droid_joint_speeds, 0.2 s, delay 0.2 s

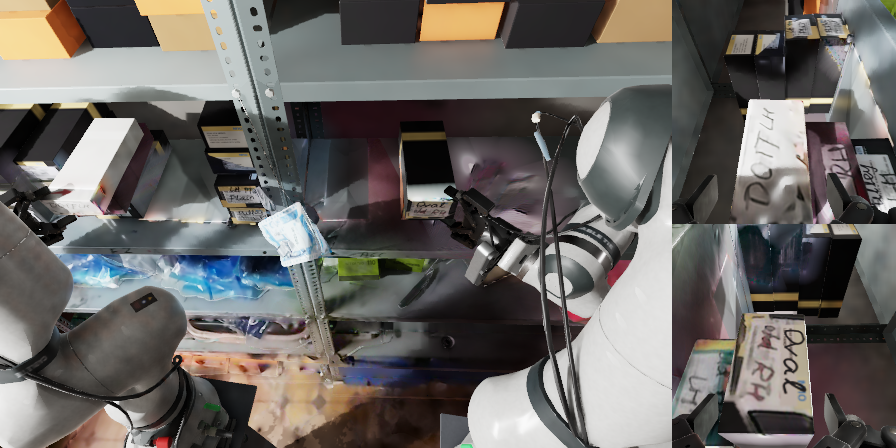R joints 0 14 -14 -156 113 91 100, 471 -179 94, 60 80 0, 1 0 100, 89. L joints 52 27 28 -124 -71 65 -115, 331 627 156, 75 -66 0, 0 0 -100, 89. Camera -114 -64 796, 57 13 -81, 15 -99 -5

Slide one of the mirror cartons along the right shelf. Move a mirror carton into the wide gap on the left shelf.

[0.00, -0.01, 0.00, 0.02, -0.02, 0.00, 0.02, 0.60, 0.00, 0.00, 0.00, 0.00, 0.00, 0.00, 0.00, 0.61]
